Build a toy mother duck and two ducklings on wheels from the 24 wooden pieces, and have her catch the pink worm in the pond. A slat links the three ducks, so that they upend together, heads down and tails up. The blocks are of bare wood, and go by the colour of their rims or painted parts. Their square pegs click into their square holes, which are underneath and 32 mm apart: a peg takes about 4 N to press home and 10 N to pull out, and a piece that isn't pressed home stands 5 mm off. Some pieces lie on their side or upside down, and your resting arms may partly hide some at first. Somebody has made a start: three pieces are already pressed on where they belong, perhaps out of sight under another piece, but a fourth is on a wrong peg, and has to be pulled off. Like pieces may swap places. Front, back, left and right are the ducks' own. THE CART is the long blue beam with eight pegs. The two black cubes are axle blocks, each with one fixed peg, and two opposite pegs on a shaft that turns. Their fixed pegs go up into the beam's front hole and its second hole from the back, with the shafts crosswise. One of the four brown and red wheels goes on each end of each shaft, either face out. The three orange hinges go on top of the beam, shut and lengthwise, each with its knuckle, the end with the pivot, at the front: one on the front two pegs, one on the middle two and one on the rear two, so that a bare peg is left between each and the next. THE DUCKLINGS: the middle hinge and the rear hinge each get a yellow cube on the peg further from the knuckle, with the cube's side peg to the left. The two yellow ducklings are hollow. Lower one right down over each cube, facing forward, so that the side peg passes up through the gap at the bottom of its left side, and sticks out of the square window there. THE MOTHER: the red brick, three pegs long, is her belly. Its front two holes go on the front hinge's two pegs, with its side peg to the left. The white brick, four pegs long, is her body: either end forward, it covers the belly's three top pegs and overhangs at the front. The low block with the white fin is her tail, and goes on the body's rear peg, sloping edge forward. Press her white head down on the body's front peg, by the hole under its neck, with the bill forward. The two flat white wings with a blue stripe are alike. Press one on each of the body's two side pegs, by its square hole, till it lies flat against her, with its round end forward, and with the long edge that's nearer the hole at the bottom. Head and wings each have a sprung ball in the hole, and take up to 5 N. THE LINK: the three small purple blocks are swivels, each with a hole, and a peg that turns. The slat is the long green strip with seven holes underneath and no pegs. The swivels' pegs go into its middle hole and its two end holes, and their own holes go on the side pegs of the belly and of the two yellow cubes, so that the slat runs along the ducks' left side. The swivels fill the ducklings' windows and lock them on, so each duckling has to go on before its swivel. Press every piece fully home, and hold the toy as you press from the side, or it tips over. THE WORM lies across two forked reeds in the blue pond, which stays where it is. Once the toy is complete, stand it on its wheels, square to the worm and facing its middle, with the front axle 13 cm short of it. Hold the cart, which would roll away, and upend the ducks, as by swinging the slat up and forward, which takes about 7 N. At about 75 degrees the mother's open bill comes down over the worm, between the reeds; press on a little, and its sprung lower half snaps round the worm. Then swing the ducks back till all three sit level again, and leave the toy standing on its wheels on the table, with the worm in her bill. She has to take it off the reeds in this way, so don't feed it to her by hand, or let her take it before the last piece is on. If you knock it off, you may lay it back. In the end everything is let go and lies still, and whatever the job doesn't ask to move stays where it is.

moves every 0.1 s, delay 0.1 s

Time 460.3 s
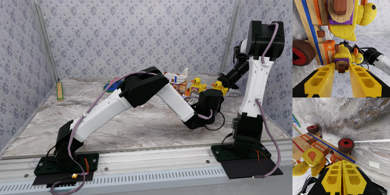C530 R580609441437577492574557465000 L577603428546500589499400501030

R490493465482497502500 L479491543502491497490
R490493464482496502500 L478491545502490497490
R489493464482496503500 L478490544502490497490
R489493462481496503500 L478490543502490497490
R489493461480496503500 L478490542502490497490
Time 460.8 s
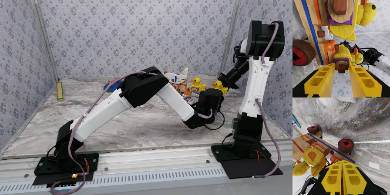C530 R581609442437577493574557465000 L577603429546501589499400501030

R489493461480496503500 L478491541502490496490
R488493460480496503500 L478491541502490496490
R488493460480496503500 L477491541502490496490
R488493460480496503500 L477491541502490496490
R488494460480496503500 L477491541502490496490
R491495470485497502500 L483493530502493497490
R494497479490498501500 L489495520501495498490
R497498489495499501500 L494497511501497499490
R500500499499500500500 L499499501500500500490
L499499502500499500530
R498500498 L498499503500499500530
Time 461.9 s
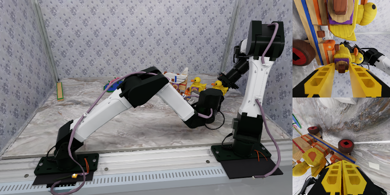C530 R581609443437577494574558465000 L577603430546501589500400501032

R498500498 L498499503500499500526
R498500498 L497505500
R498500498 L497508498
R498500498 L497508498
R505496509500500499514 L494508491
R512492519502500498505 L490508483
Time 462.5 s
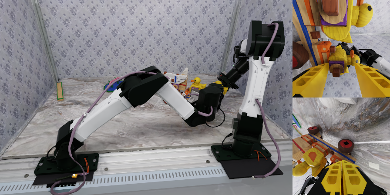C530 R581609443437577494574558466001 L577601431545499589497400500059

R517469519510498490540 L487497478
R519450510517497484540 L485479476
R518432491522497478538 L485453474
R518415481527497473515 L483439475
R519420469528498468507 L474430477
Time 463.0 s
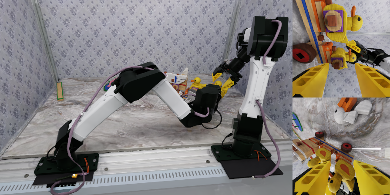C530 R586595448449586507583551477056 L572597426545500589499400501059

R521434461526500464500 L467431479500498503500
R523469459517502464500 L457444500500496512493
R527497461510504465500 L450456521501494520493
R526514473506505470500 L445479543501492530495
R528514487507506473500 L441496561501490537500
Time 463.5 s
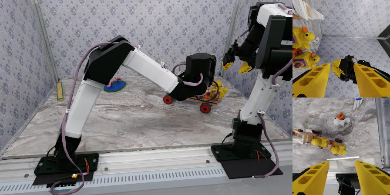C530 R591576429485594531597519487059 L558563425542495591494400497053

R523504502509504480500 L440510564499491541500
R518497511510503486500 L443515559498494542500
R513494515509502491500 L442515552496496541500
R510495514508502493500 L440513549495497539500
R508495513508502494500 L436513546493497538500
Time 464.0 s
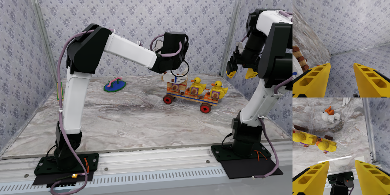C530 R595580425501595531599504485059 L534558452526505597526404498052

R507495512507501495500 L434512543492497537500
R505495511507501496500 L431511539491498535500
R504495509506501498500 L429507536490499534500
R502496507504501499500 L426503530489499531500
R501498504 L425500526489500530500
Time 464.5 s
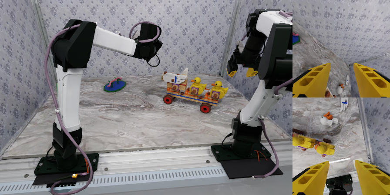C530 R597579427505593536599500485059 L500561475509522597563423511052

L423500519487500528500
L422502515486501527500
L420504509485501526500
L419506504484502525500
L419507497483503523500
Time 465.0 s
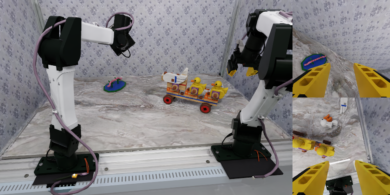C530 R597579428506592538599500484059 L464561486492535593580447527052

L420506492482503521500
L421506486481504519500
L422506482481504518500
L423509475481505516500
L425512471481505514500
